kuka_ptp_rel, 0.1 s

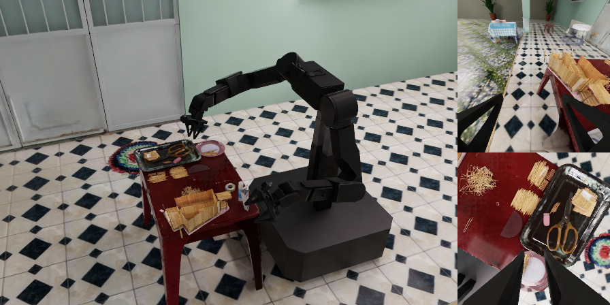R joints -45 49 50 -93 -62 -3 71, 494 -266 140, 33 19 -92, 51 -86 0, 33. L joints -6 -17 14 110 23 -7 -39, 422 334 129, 93 -2 -36, -1 -100 3, 99. Camera 910 1424 1223, -28 -78 -56, -94 34 0

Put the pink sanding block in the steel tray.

END
